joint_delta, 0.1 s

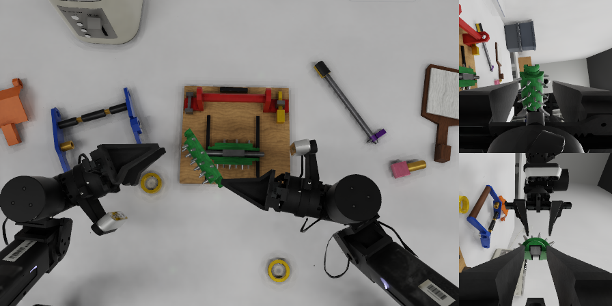R joints 32 83 31 50 -47 82, 249 5 188, 17 98 -1, -11 3 99, 27. L joints -6 81 22 69 59 88, 300 122 198, 42 -90 8, -12 3 99, 45. Camera 160 5 759, 24 0 -97, 2 -100 0

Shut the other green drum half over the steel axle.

R500500500500500500473 L498503497497495500501
